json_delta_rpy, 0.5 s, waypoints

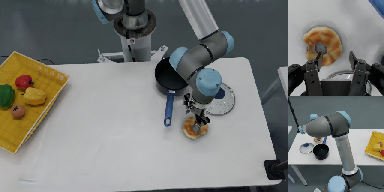R 407 511 57, 0 0 -100, -52 -85 0, 57. Camera 827 523 1000, -39 -22 -89, -48 88 -1

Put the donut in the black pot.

{"arm": {"position": {"x": 5.5, "y": 4.2, "z": -35.7}, "rotation": {"roll": 0.0, "pitch": -0.3, "yaw": 0.8}}}
